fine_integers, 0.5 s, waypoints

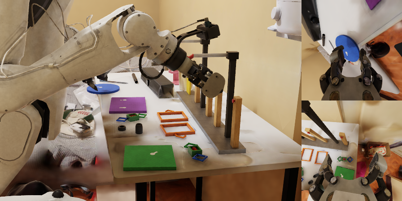R 460 -244 210, 79 11 -60, 15 -99 2, 120. L 148 439 49, 46 35 -81, -59 -57 -58, 45. Camera 215 -1115 445, 10 95 -29, 99 -10 0
45956,-24440,21034,-27580,-2253,-13874,12020,14839,43855,4884,-23568,10294,-3981,4472

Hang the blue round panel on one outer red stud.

45956,-24440,21034,-27580,-2253,-13874,12020,7397,45947,823,-19043,9932,-5690,4350
